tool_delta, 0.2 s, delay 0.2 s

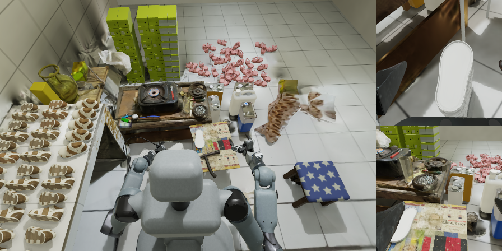R 283 1030 589, -27 26 93, 96 -2 29, 101. L -156 1309 658, 56 50 66, 68 18 -71, 101. Camera 1580, -1 84 55, 100 1 0

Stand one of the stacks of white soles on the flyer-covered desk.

L456488501474480499500
